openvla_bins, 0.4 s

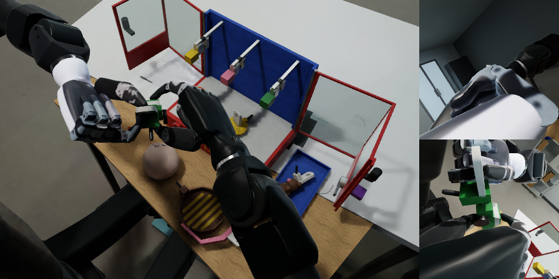R -91 -47 578, -90 1 44, 1 -100 5, 32, tips -22 104 165, -24 155 181, -27 98 112, -47 103 114, -63 103 107. L -91 -40 501, 98 -7 -19, 6 100 -6, 6, tips 47 116 156, 48 149 159, 42 111 102, 62 113 95, 78 117 89. Camera 821, 0 -54 -84

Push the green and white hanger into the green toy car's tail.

128 128 129 128 128 128 0 128 128 128 128 128 128 128 128 128 128 128 128 128 128 128 131 130 129 126 128 128 0 128 128 128 128 128 128 128 128 128 128 128 128 128 128 128
